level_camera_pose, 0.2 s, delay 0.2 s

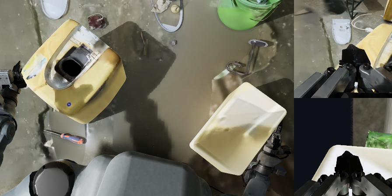R 577 1195 158, 25 -38 89, 11 92 36, 0. L -483 1009 353, -3 42 91, 100 0 3, 0. Camera 1443, 0 98 21, 100 0 0
R644799290525462589511592536000 L379752338497542591600500503000

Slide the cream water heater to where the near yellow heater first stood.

R639798294519461590509592538000
